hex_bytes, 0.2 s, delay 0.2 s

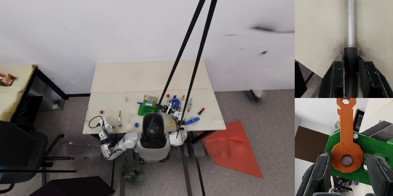R 61 984 484, -90 -9 42, 6 94 32, 38. L -351 1103 329, -28 89 36, 80 1 60, 16. Camera 1119, -1 87 49, 100 1 0

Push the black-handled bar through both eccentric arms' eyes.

800800800800800800FFF9378877E27CF8D0836FFF
